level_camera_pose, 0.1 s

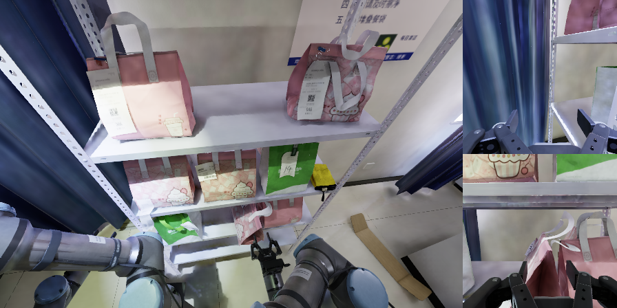R 150 920 336, -16 0 99, 99 0 16, 61. L -588 890 343, 11 18 98, 99 0 -11, 88. Camera 1140, 0 72 69, 100 -1 0
R538730334484500599599500516061 L353723336511518598599500489088

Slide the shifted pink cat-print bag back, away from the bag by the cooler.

R537730340484501599599500516061 L353722336511518598599500489088
